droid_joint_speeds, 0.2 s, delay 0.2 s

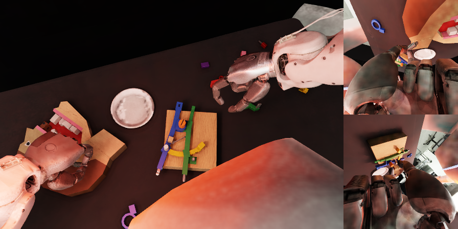R joints 123 -44 -67 96 -62 -13 27, 394 -173 156, -31 43 -85, -92 -36 16, 21, tips -51 -78 196, -47 -106 196, -28 -77 96, -8 -81 89, 9 -88 81. L joints 92 -77 -15 111 -115 11 14, 382 209 141, -3 -11 -99, 87 -49 3, 2, tips -47 87 188, -46 98 189, -29 79 95, -10 81 92, 9 87 82. Camera 186 62 801, 34 -14 -93, -37 -93 0

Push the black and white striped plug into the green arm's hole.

[-0.84, 0.05, 1.07, -0.48, 0.15, 0.90, 0.35, 0.75, 0.000, 0.000, 0.000, 0.000, 0.000, 0.000, 0.000, 0.000, 0.000, 0.000, 0.000, 0.000, 0.000, 0.000, 0.000, 0.16, 0.38, -0.03, 0.17, -0.60, 0.13, 0.29, 1.00, 0.000, 0.000, 0.000, 0.000, 0.000, 0.000, 0.000, 0.000, 0.000, 0.000, 0.000, 0.000, 0.000, 0.000, 0.000]
